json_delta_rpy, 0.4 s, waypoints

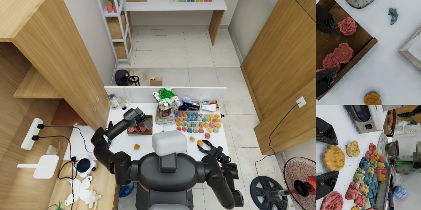R 325 -311 16, 69 63 -34, 68 -74 1, 56. L 440 202 94, -1 0 -100, -71 71 0, 67. Camera -144 30 1395, 53 3 -85, 2 -100 -2

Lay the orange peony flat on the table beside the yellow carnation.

{"right": {"position": {"x": 0.3, "y": 0.7, "z": -2.5}, "rotation": {"roll": 0.1, "pitch": 0.1, "yaw": 0.0}, "grip": 0.45}, "left": {"position": {"x": 0.1, "y": 0.5, "z": 0.0}, "grip": 0.74}}
